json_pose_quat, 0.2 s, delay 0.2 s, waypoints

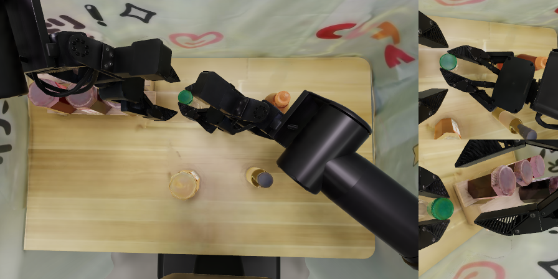R 296 83 148, 30 67 -68, 91 -41 0, 32. L 287 108 213, -2 -46 -89, -100 4 0, 62. Camera 161 4 785, 7 4 -100, 3 -100 -4
{"right": {"position": [0.296, 0.083, 0.148], "rotation": [0.219, -0.771, -0.495, -0.337], "gripper": 0.032}, "left": {"position": [0.287, 0.108, 0.213], "rotation": [0.172, 0.673, -0.701, 0.162], "gripper": 0.062}}

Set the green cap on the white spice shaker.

{"right": {"position": [0.293, 0.078, 0.144], "rotation": [0.219, -0.771, -0.495, -0.335], "gripper": 0.000}, "left": {"rotation": [0.171, 0.674, -0.701, 0.158], "gripper": 0.061}}
